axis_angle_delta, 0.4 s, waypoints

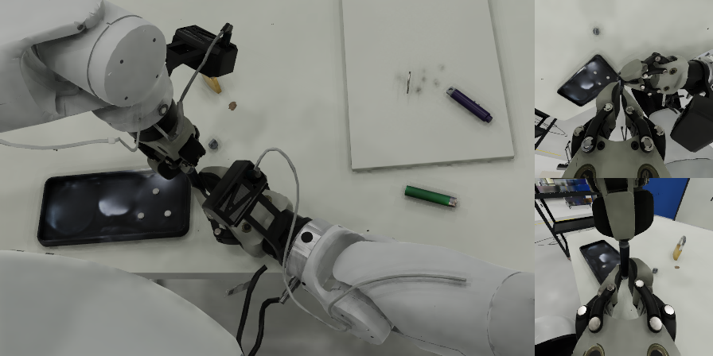R 387 53 69, 47 88 0, 88 -47 0, 11. L 390 59 126, 7 -4 -100, -48 -88 0, 2. Camera 3 -215 860, 44 21 -87, 12 -98 -17

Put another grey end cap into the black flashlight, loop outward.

right position: 0.2 -0.1 0.1; rotation: 0.13 -0.75 -0.64 0.2; gripper: 0.0
left position: 0.4 -0.3 -0.2; rotation: 0.51 0.85 0.12 5.1; gripper: 0.0
